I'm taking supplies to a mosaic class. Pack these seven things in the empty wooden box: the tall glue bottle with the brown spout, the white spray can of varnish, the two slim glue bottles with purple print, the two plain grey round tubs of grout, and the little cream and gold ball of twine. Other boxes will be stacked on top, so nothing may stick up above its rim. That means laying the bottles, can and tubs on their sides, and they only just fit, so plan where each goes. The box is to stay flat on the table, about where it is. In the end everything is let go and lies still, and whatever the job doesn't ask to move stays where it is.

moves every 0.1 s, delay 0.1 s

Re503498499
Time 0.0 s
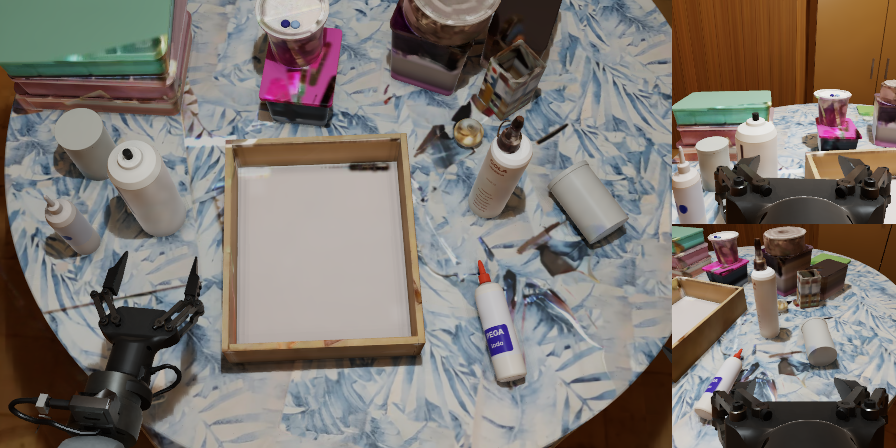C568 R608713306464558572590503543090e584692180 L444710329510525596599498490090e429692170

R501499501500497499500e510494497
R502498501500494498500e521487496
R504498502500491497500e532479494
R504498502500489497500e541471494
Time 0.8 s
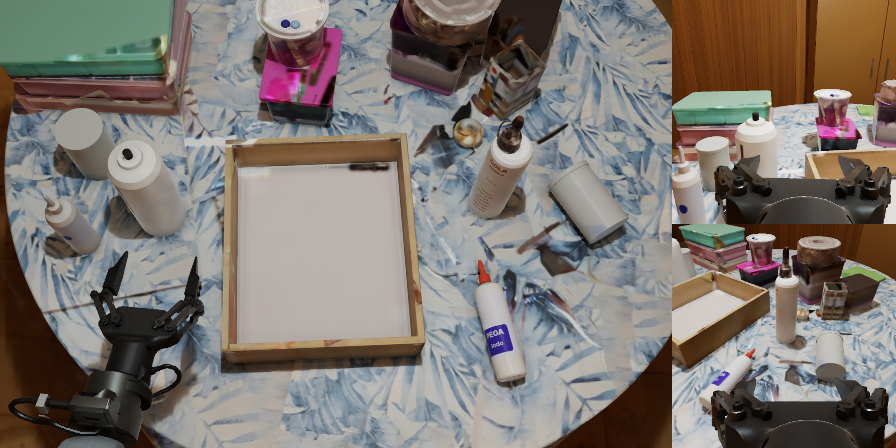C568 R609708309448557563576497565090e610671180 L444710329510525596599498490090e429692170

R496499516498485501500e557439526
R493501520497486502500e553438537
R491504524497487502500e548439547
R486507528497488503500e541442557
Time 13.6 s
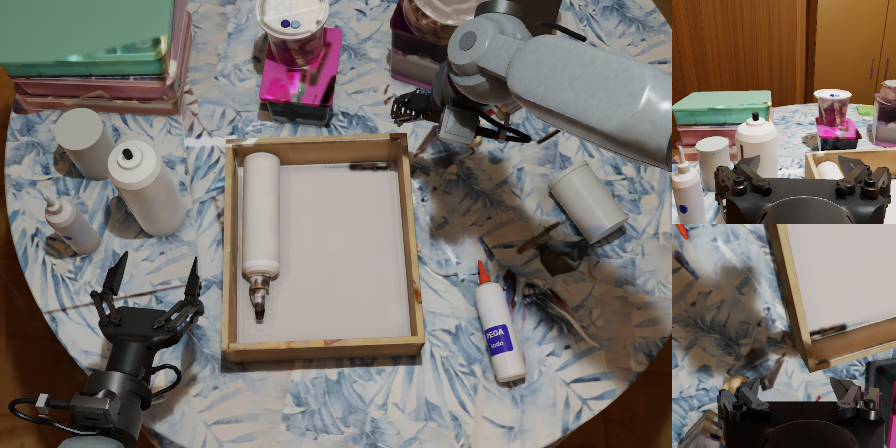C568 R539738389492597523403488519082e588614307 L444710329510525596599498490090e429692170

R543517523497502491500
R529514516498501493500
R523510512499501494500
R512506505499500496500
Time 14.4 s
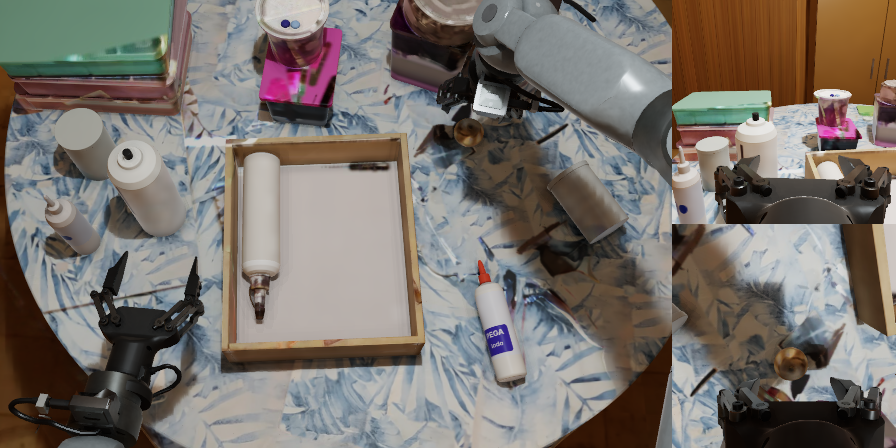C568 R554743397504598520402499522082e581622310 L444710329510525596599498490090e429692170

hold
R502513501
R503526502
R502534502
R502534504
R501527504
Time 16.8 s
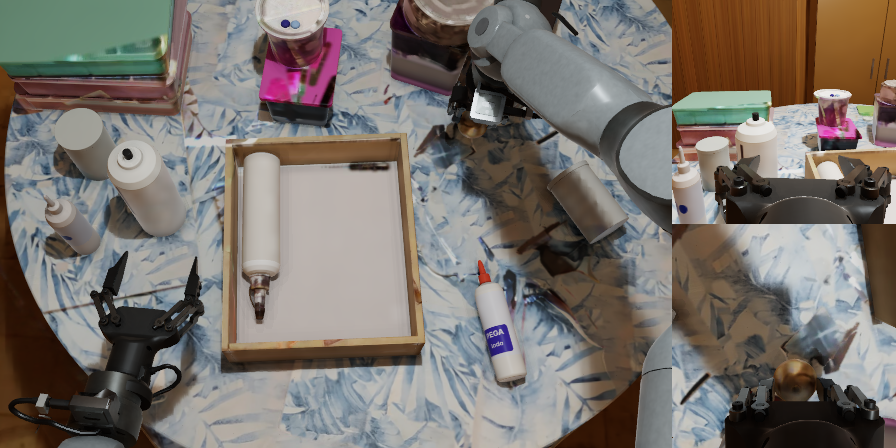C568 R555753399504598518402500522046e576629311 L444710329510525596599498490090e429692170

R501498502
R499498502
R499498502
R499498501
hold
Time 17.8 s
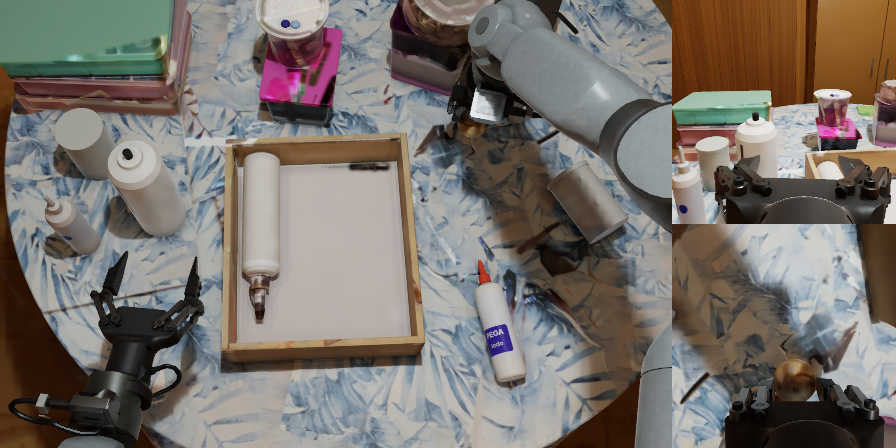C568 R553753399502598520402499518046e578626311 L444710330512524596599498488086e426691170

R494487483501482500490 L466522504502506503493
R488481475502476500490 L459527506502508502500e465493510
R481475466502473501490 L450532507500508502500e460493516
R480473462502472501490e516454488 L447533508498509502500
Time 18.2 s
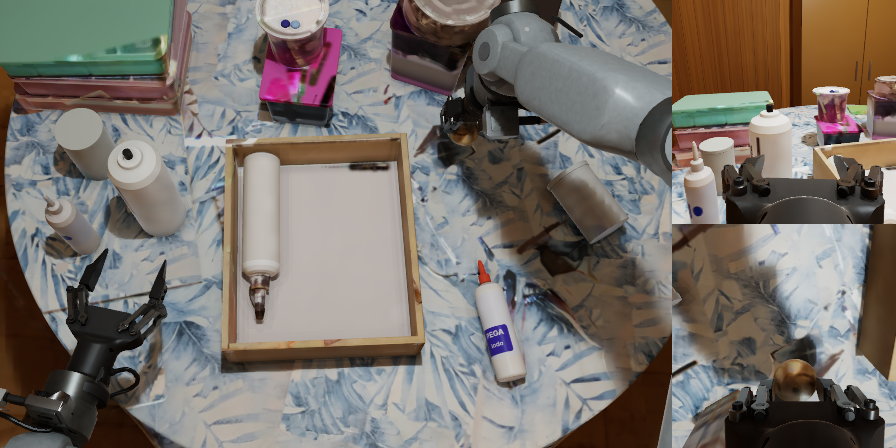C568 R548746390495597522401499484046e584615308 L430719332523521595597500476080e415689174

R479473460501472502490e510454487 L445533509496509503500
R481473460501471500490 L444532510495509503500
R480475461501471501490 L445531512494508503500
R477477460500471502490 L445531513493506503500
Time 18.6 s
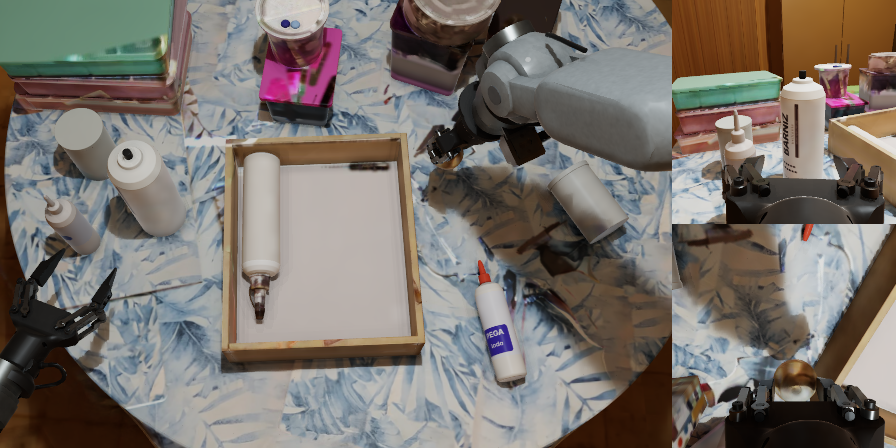C568 R538736374483597519418497443046e588600303 L409731335537528589592501462080e399686185

R478482459500472500490e494468491 L455526512493504502500
R476485458501472500490e486468494 L464523510494503502500
R475491456501471498490 L475517507495503501500
R475495455500471497490 L480512506496503501500
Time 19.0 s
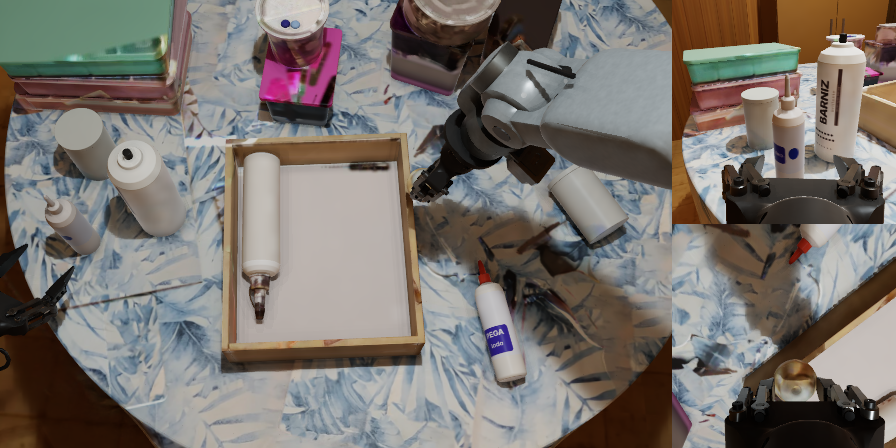C568 R528730357476596511448497415046e586590300 L394739339541536584590500456080e391685196

R475503454500471496490 L490507503497502500500
R477509456500471496490 L496503501
R484514462499474496490
R490516472500479497490
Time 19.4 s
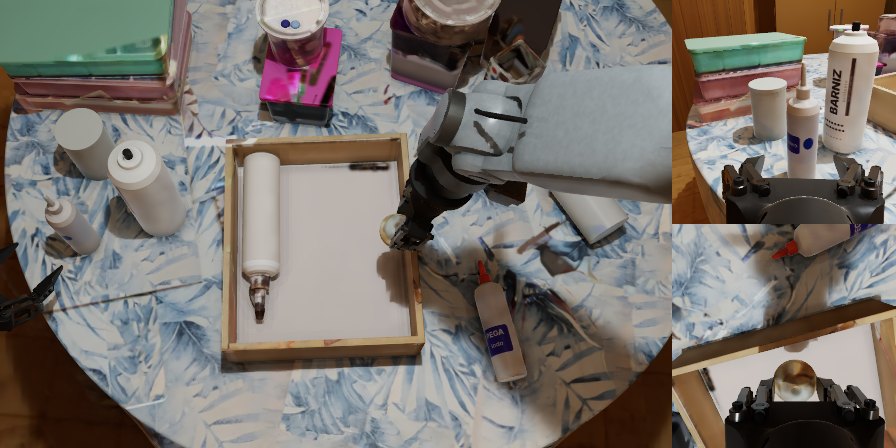C568 R519732340478598502487499401046e579586301 L391741340542538582589499455080e388684200

R495513482500485498490
R499509488499489498490
R501504496500494499490
R501502499e502503501
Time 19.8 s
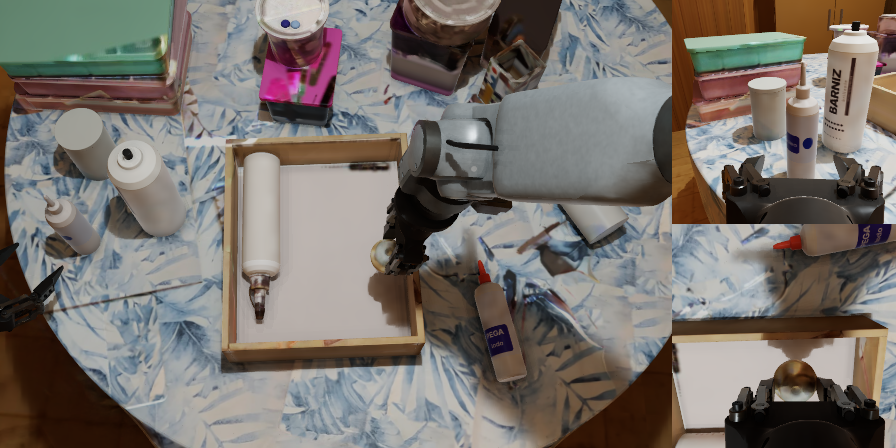C568 R517735336480598499504500400046e575586303 L392741340542538582589499454080e388684200

R501501500
hold
hold
hold
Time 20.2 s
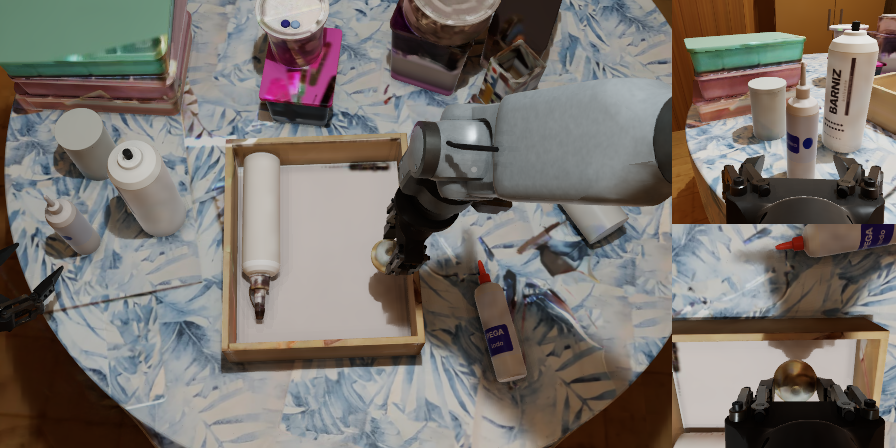C568 R517736336480598499504500400046e575587303 L392741340542538582589499454080e389685202

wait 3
R500508499 L507503510
R500515497 L513507521
R500525497 L516510526
R500531499 L514512526
R501534498 L511510521
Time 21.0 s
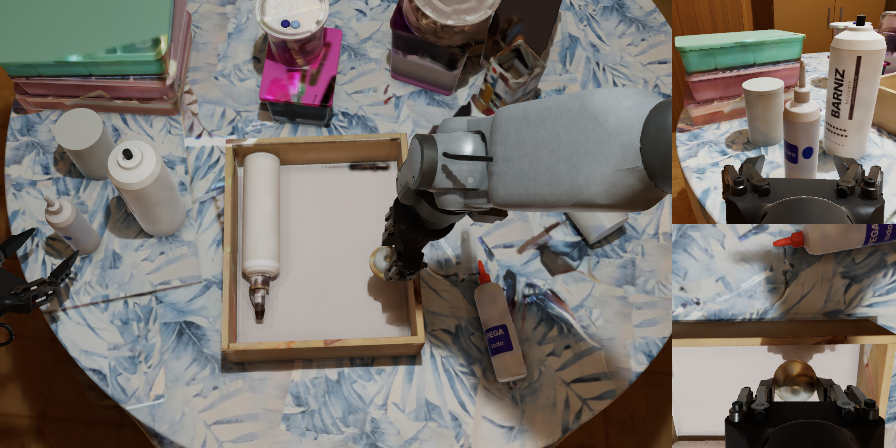C568 R517744335480598499504500400046e574593306 L397745350543538582589499454080e390688208

R501534498e501530510 L508508517
R501529498e503528508 L505506510500500501482
R499524499 L503503505500500500482
R500517500 L501501502501499500460
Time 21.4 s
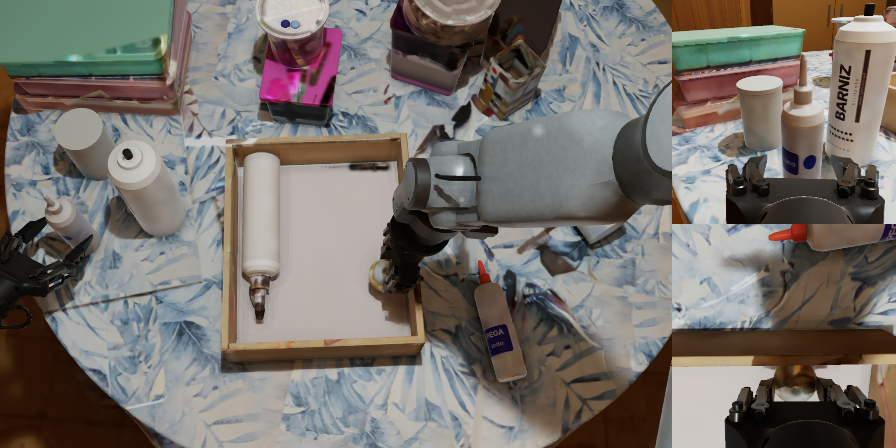C568 R517756335480598499504500400046e574602309 L399747354543538582589499454064e392690213

R500511500 L501501501501500500460
R499505500500500500515 L501501500500500500460
R500503501500500500515e506507500 L500501500500500500460
R500501501500500500513e508506500 L500494500500500500460
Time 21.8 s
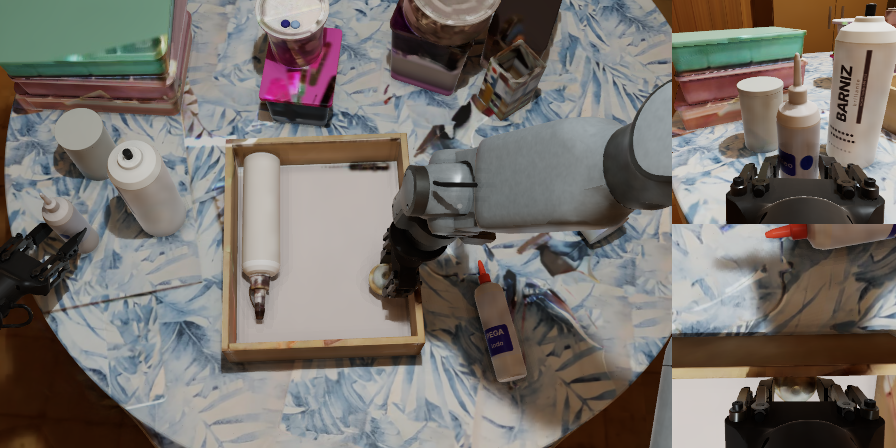C568 R517759335480598499504500400056e574605310 L399747355543538582589500454043e392690213

L500488500500500500460
L500479500
L499474501
L499482502
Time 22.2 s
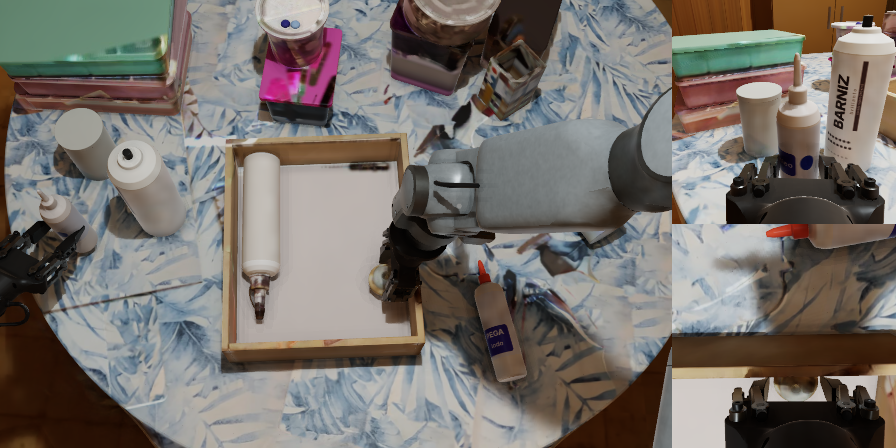C568 R517759335480598499504499400060e575606310 L400741354543538582589499454043e391689211

L499492502
L499498501
L499498501
L499498500
L499498501
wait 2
R500492500 L505496497500503504490
R500484500 L510494493501507509490
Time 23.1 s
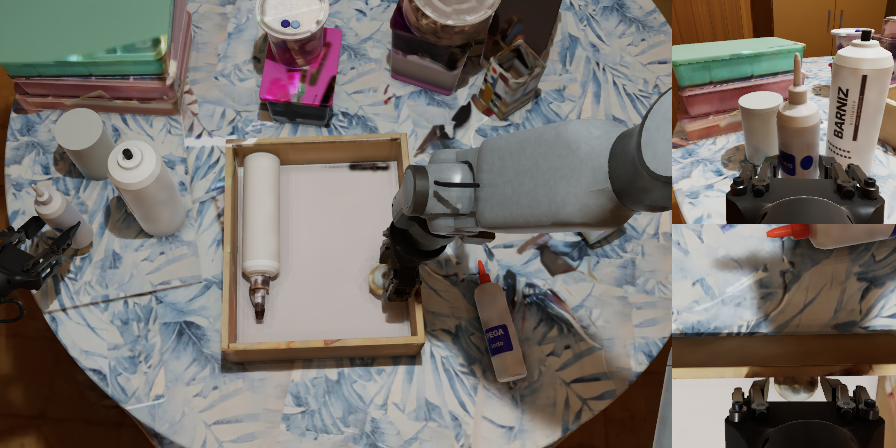C568 R518758335480598498504499400060e576605309 L400739354543539582588501453043e389687210

R499471501 L527489484500512514490
R498462502 L542487476497515517490
R501457501501504501500 L555482476497517519490
R504455499501509501500 L559480478498517520490
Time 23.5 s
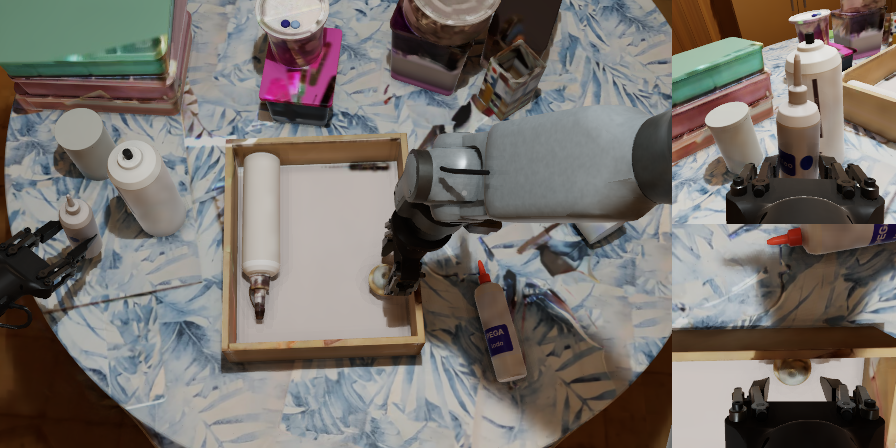C568 R518745334480598499501499400060e581597305 L413734347546552572575520437043e383680208

R516465488502519503518 L564481483500518520490
R526475481503527505518 L565482488501518519490
R536487471500530505512 L565482496503519519490
R538494474499530504500 L565483502504520519490
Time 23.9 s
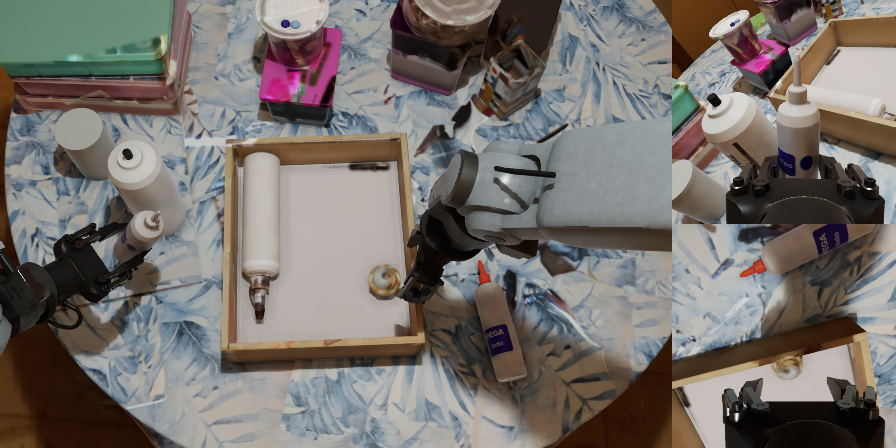C568 R527735328477597509467501406077e596591295 L437727342544566561548539422043e378675215

R537501475499530502500e541503470 L564486507505520519490
R536505476498530501500e533505473 L564488511506521518490
R536508477497530500500 L561492513507522517490
R536510479498530500500 L556495515507522517490
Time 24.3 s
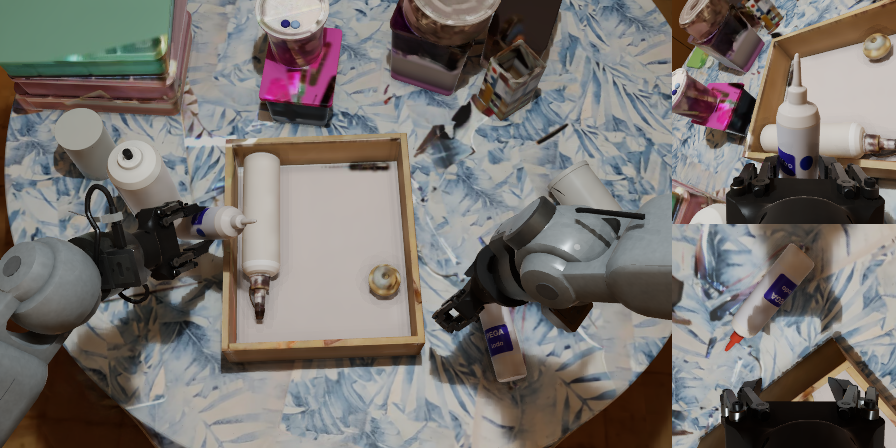C568 R543737320482597517429500430077e612593284 L462722347542573554510555417043e381677236

R535512480497530499500 L552500515507522517490
R535514480496530499500 L549502516507522516490
R529512485497525499500 L545507515507523516490
R523512486497522499500 L543509516507523515490
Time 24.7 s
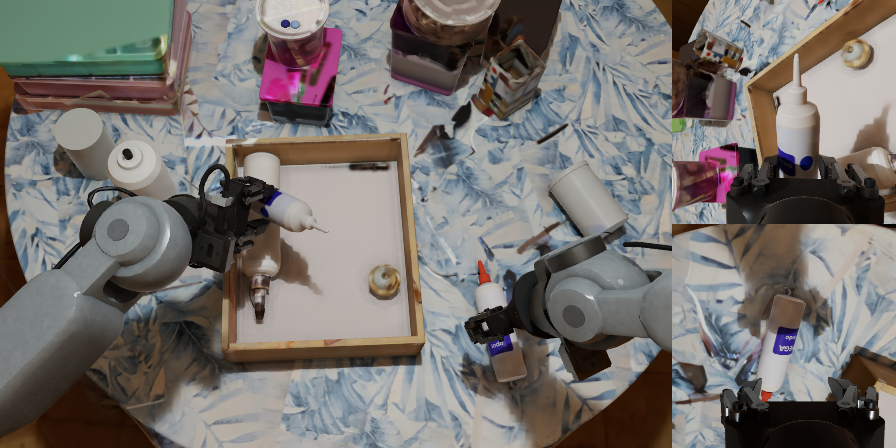C568 R557741313492598519406499465077e621598277 L483722354540578548468561428043e391679257

R514507492498516499500 L541512517507523514490
R507505493499511500500 L540513518508523514490
R501501498500506500500 L538515519508523514490
R499501497 L539515519508524513490
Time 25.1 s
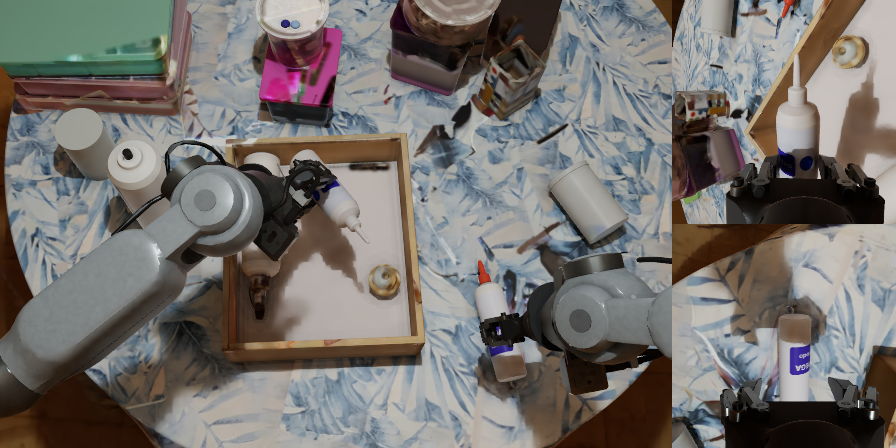C568 R561744312496598519402500482077e623601275 L498726360541580544438559449043e401678271

L536515520508523513490
L533515519508522513490
L524512515507519512490
L515509511506515511490
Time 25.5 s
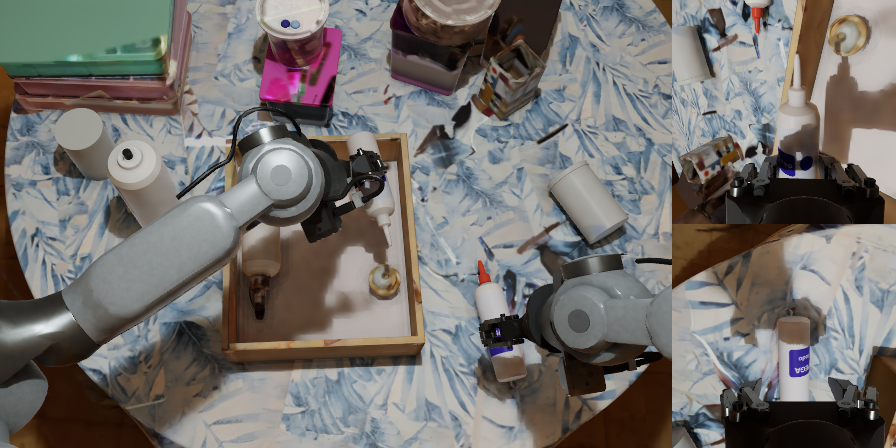C568 R561744311497598519402500482077e623601275 L515732368540583539414549485043e413674284

L507506507505510509490
L505504503503507507490
L502502502501504504490
L500501502
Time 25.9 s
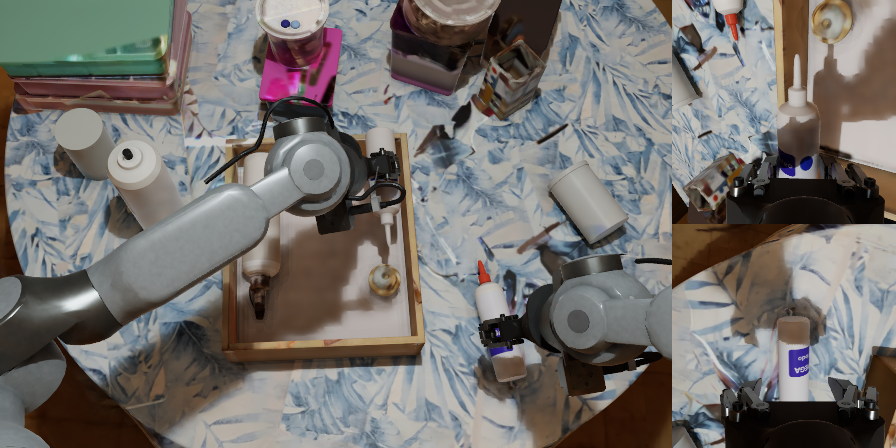C568 R561744311496598519402500482077e623601275 L518733369537585539409541498043e417672288

L498501501
hold
hold
R499511502 L501509500
R499523504 L502516500501500501490
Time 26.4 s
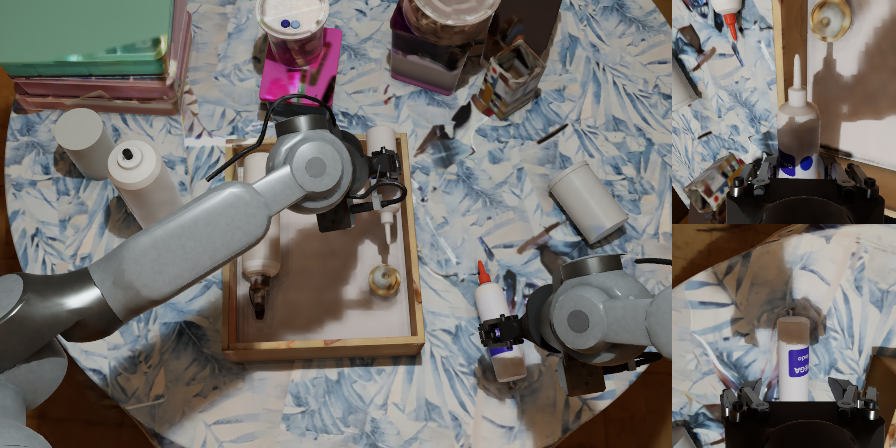C568 R560745311496598519402500483077e622603277 L517734370536585539408540498043e418672288

R500531504 L502526500
R500533504 L501532501
R500527504 L499535503
R501521503 L499534504
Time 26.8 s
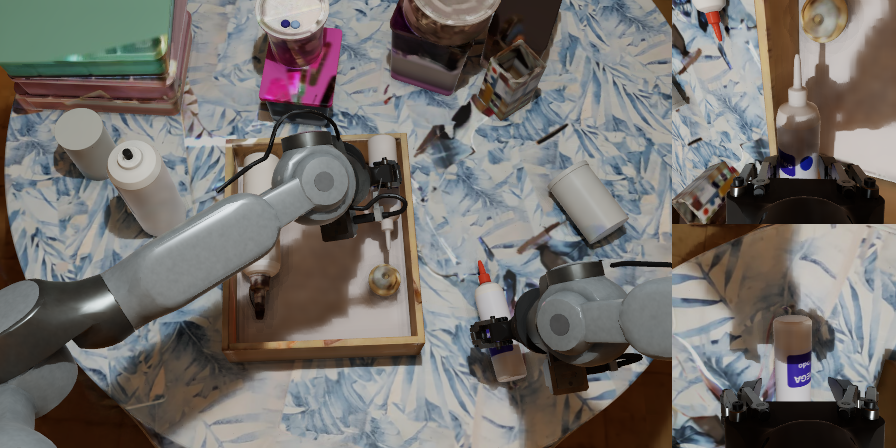C568 R560756313496598519402500483077e618608284 L518745371536584540408540498043e420675287

R500513502500499500483 L499529502
R500507501500499500483 L498525500
R500503502500500500460 L499518499
R500501502500500500460 L500513499
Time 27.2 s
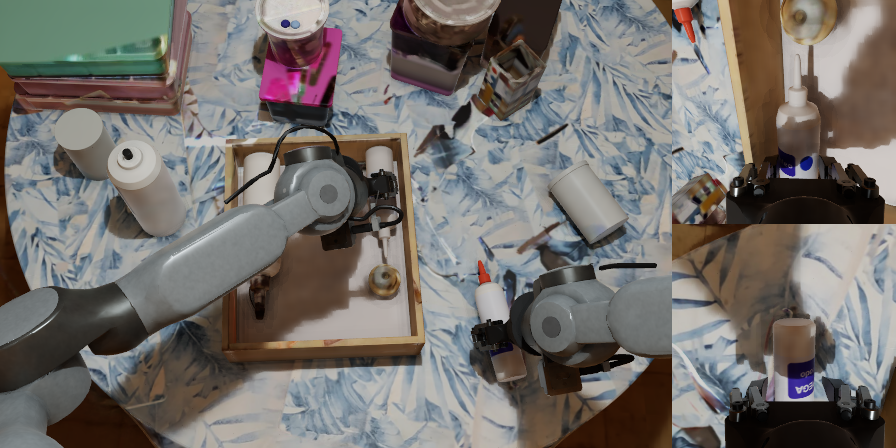C568 R560760314496598519402500482053e616610287 L518755371536585539408540498043e423677286

R501500501500500500460 L501506500500500500514
R501500501500500501460 L501503500500500500512
R501494501500500501460 L501501499500500500510
R502487501500500500460 Le499496503
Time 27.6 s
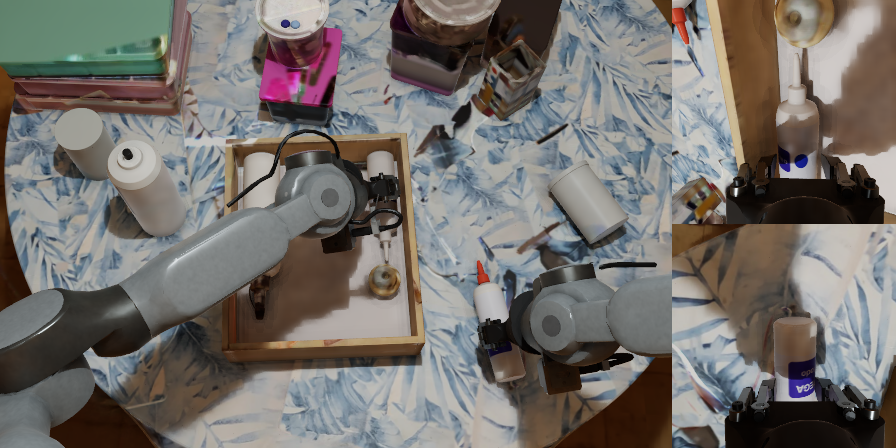C568 R560760314496598518402499482043e617610286 L518756371536585539408540498054e423678286

R500480501 Le499495503
R500477501
R500485502
R500494502
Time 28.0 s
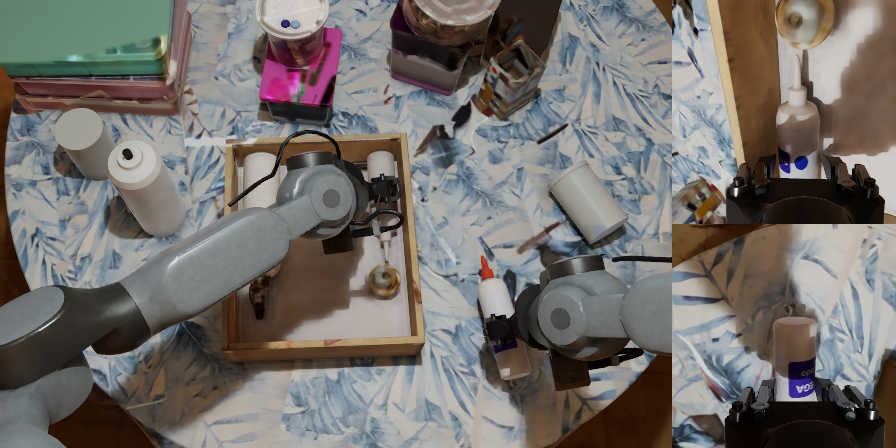C568 R560752314496598519402499482043e619606283 L518756371536585539408540498054e423677287

hold
hold
hold
hold
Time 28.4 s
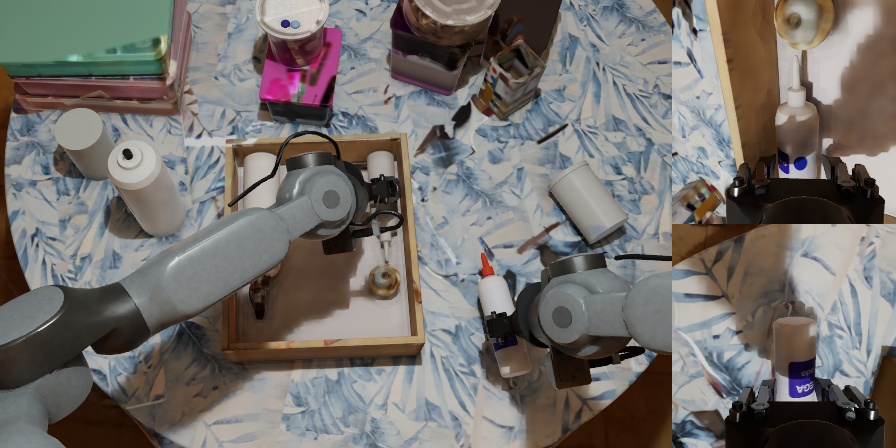C568 R560752314496598519402499482043e619605282 L518756371536585539408540498054e422676287

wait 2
R492492505501501501490 L497493500
R484485510501502503490 L494486500
R471475520502502505490 L489474501
R464470525503503506490 L487465501
R457466529503503506490 L482457501499497497500
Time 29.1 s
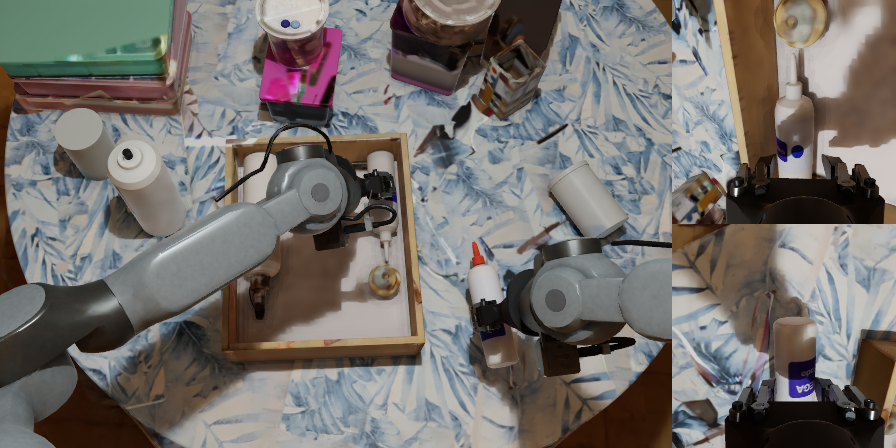C568 R551744319491598520401494487043e617603283 L513748371535585539408539497054e416674286

R455465530502503507490 L478454499497495494500
R451470534502502507490 L465457495493489488536
R450476534501502506490 L454461490490485483536
R446486532500501505490 L446466489489484483524
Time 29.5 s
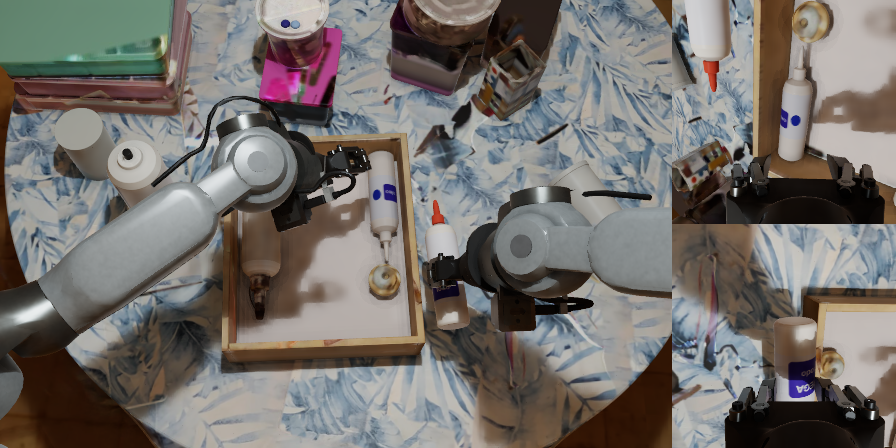C568 R532732331483596521402484492043e610600289 L499731368544582536418553479083e402670279

R445494532500500504490 L447467488490485483507
R443500531500499504490 L447468488491485483500
R442503529500499503490 L445471488490484484500
R442505527500500503490 L444472489490484483500e467492457
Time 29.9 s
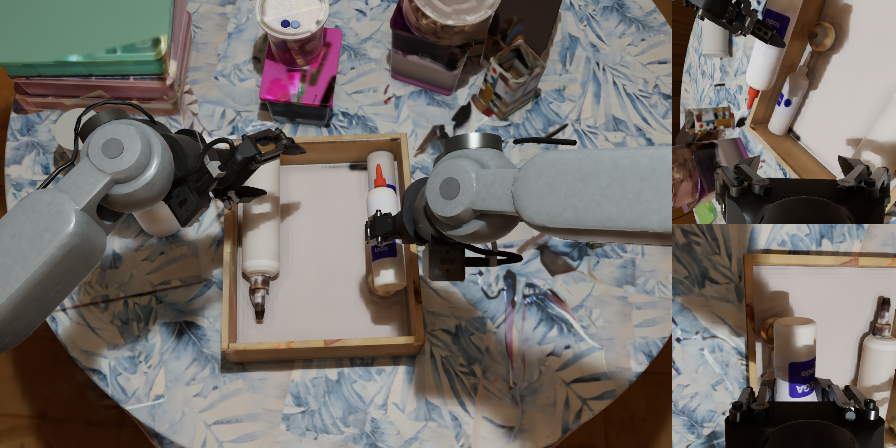C568 R510731343478595520402479493043e595602300 L476718362556575534441565452089e384666263

R442506526500500504490 L443474491491483483500e470490455
R450506522500500504490 L440479492490482483500
R457506518500500503490 L439482492490482482500
R468505513500501503490 L435489495490481482500
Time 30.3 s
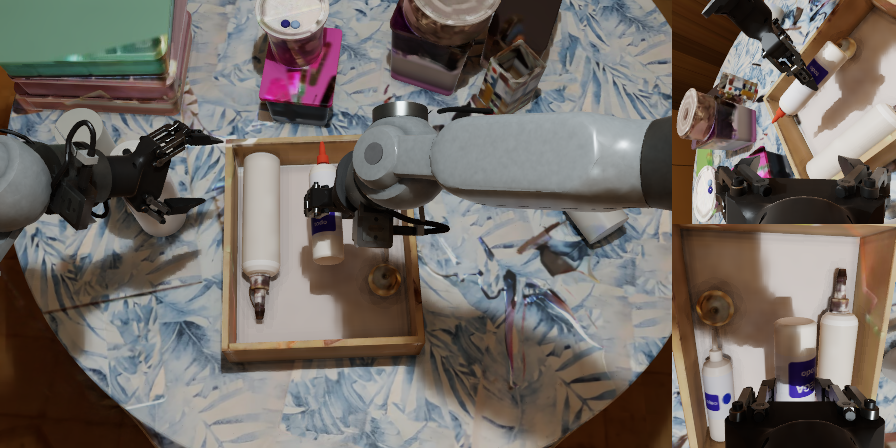C568 R491734352474594520403475495043e582606308 L453708358566563540475569432089e372660246

R474503510500501503490 L433496497489480482500
R486502506 L434505501487480482500
R493500502 L434512503487481482500
R497500500 L436522507487481482500
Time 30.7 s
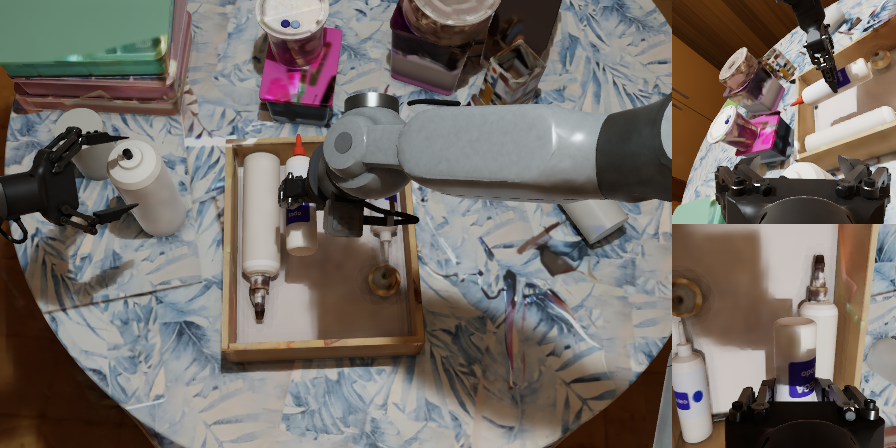C568 R486734354472594520404473495043e577609310 L428707357571551549515557419089e367654235

R497499500 L436530511486480483500e506517498
R497499500 L443538516486480483500e512528507
R497499500e503506500 L448541520487480482500
R498500500e504506500 L454546523488480483500
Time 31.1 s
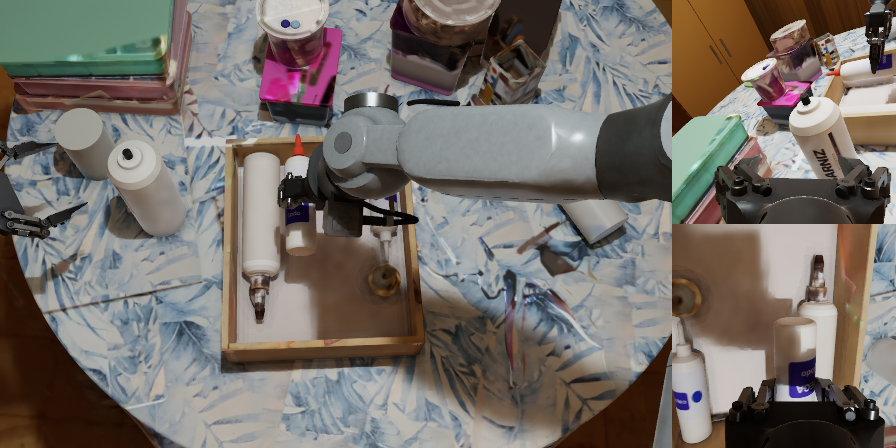C568 R485734354472594520404472495043e577609310 L405721363569543559550531419089e371661236

L457548527488479484500
L466542525490481486500
L472536522491483488500
L482524515493487490500
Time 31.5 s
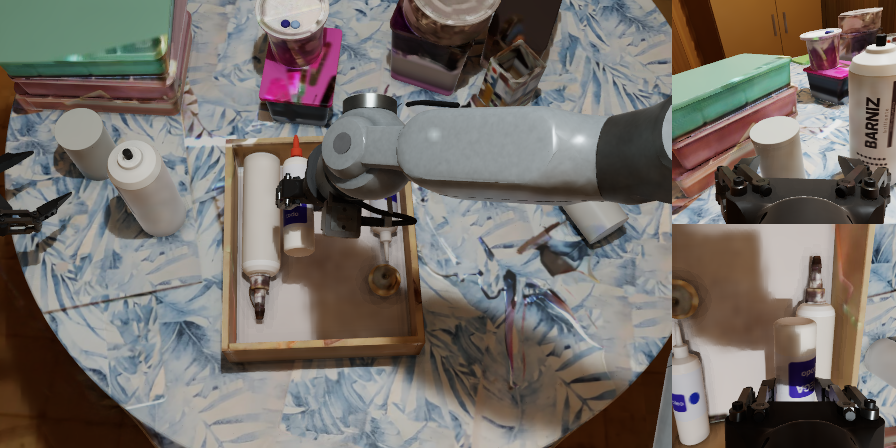C568 R485734354472594520404472495043e577610310 L392738373560539570574507433089e378671244

L489514509496490493500
L494506504498495497500
L498503500
hold
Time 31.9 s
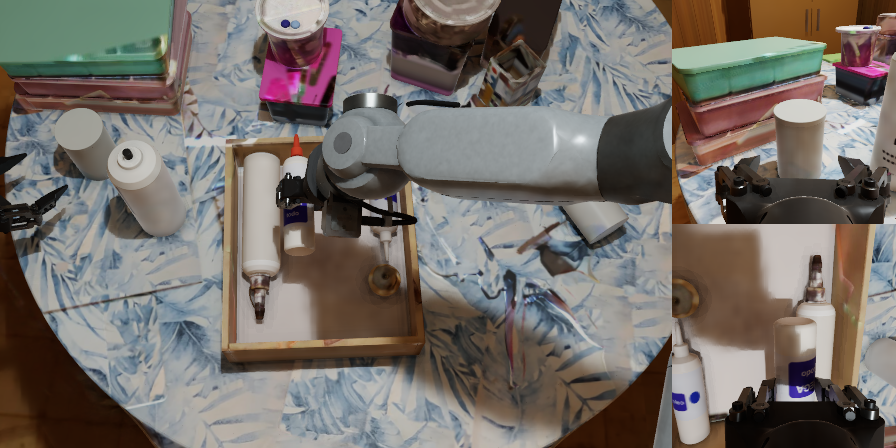C568 R485734354472594520404472495043e577611310 L389742375556538574580500440089e381674248

hold
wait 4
R500507500 L510505511
R501514500501500500490 L520511522
R501525500 L526514529
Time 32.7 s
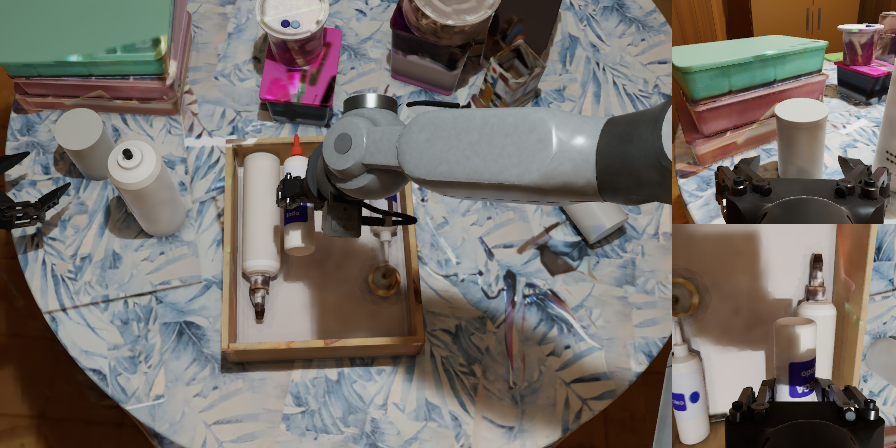C568 R485736355471593521404472495043e577613310 L393743380556538573580499439089e385675252

R501533500 L521516529
R501535500 L514513523
R501534501 L511511517
R501530500 L505507509499500500492
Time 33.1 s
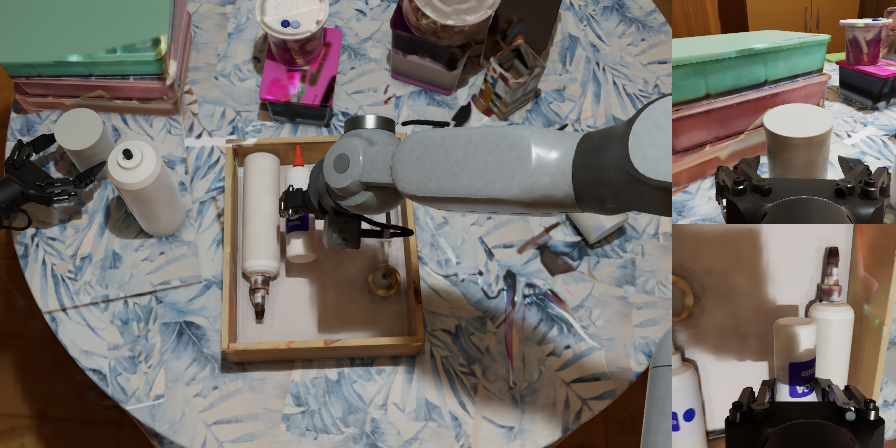C568 R485749356471593521404472495043e574620312 L401748390556538574580500440089e393677263

R501526499 L503504505500500500492
R500518498e500516500 L499503501500499500460
R500512498e502514499 L499503499499500500460
R499506498500500501514 L500502499500500500460
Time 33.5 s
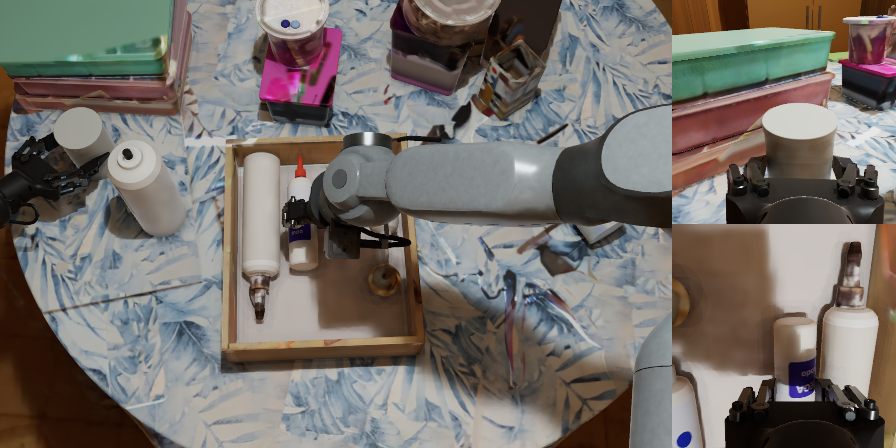C568 R485757356472594521404472495043e573625312 L402749391556538574580499440072e395677267

R500503500500500500514 L500502499500500500460
R500500500500500500512 L500495499500500500460
L500489499
L500480500
